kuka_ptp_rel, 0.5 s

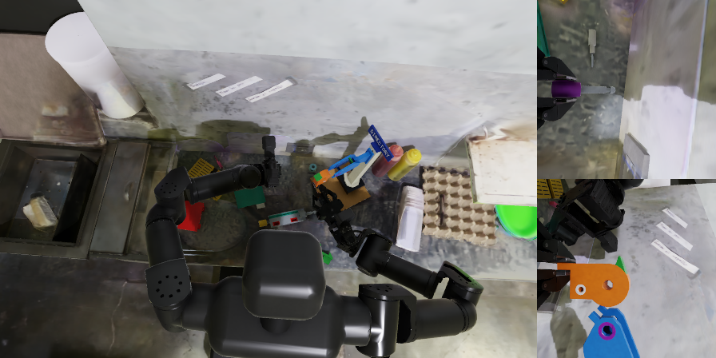R joints -17 -68 71 -124 -39 -24 -32, 402 -118 256, 86 51 -1, 51 -86 -1, 8. L joints -62 26 -92 -86 127 10 69, 515 52 87, 42 5 -91, 14 -99 1, 19. Camera 37 29 1284, 34 2 -94, 8 -100 1

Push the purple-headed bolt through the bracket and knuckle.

R: GRIP(0.0)
L: PTP_REL {A1 0.00, A2 -0.04, A3 -0.03, A4 0.17, A5 -0.01, A6 0.05, A7 -0.12}
L: GRIP(0.0)
